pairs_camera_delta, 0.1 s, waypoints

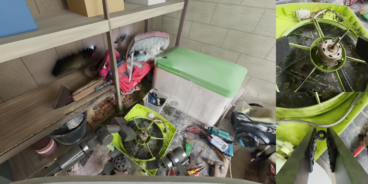R 121 478 874, -4 49 87, 99 -10 10, 13. L -12 250 928, 61 16 77, 60 54 -59, 94. Base. Camera 1023, 1 -74 -67

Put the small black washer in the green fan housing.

R: position x=-17 y=+8 z=-4 rotation rx=+0.6 ry=+0.1 rz=+0.9 grip=-13 | L: position x=-1 y=-1 z=+0 rotation rx=+0.0 ry=-0.2 rz=+0.1 | base forward=+0 left=+0 turn_left=-0.1
